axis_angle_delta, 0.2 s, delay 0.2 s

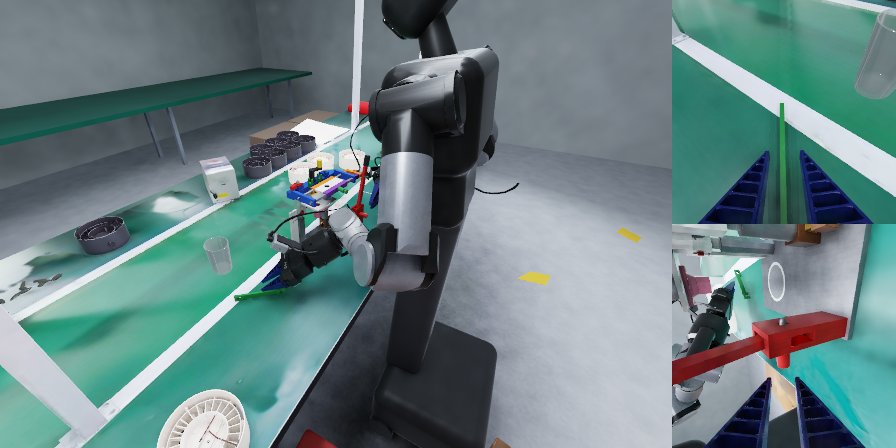R 181 -86 109, 13 86 -49, -6 -49 -87, 24. L 299 357 46, 66 57 -49, 65 -76 -1, 30. Camera -163 769 644, 41 -72 -56, -87 -50 0

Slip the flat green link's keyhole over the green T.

right position: 0.0 0.0 0.0; gripper: 2.3
left position: 0.1 0.3 -0.8; rotation: -0.92 0.23 0.33 1.5
